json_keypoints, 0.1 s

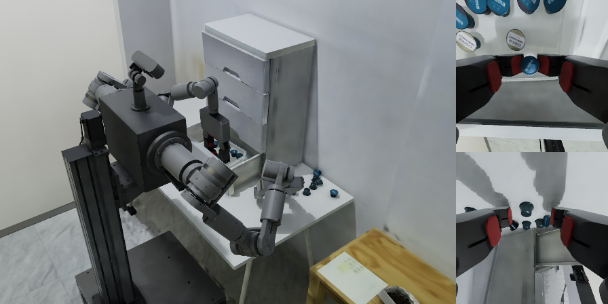R 520 -144 31, 34 57 -75, -85 52 1, 106. L 455 191 43, 7 1 -100, -1 -100 -1, 4. Camera -550 -1267 1316, 49 67 -56, 81 -59 0
{"right": {"points": [479.2, -212.1, 120.6, 573.9, -177.1, 30.2, 466.6, -111.1, 31.1]}, "left": {"points": [446.7, 190.4, 162.8, 454.9, 179.3, 43.0, 455.2, 203.1, 43.2]}}

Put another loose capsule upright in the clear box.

{"right": {"points": [480.2, -211.5, 119.3, 572.8, -175.2, 29.0, 469.7, -111.8, 29.9]}, "left": {"points": [450.2, 189.9, 160.2, 458.4, 180.9, 40.4, 458.5, 201.4, 40.6]}}
